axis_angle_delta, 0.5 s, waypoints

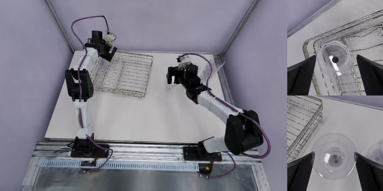R 408 -153 187, 89 29 -36, 30 -95 -3, 83. L 610 287 125, 71 -11 -70, -42 -86 -29, 82. Camera -150 14 889, 50 1 -87, 3 -100 1

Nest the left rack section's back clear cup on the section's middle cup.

right position: 0.2 0.0 -2.2; rotation: -0.30 0.95 0.00 3.1; gripper: 6.8
left position: 0.0 0.2 0.0; rotation: 0.35 0.52 0.78 0.1; gripper: 5.0
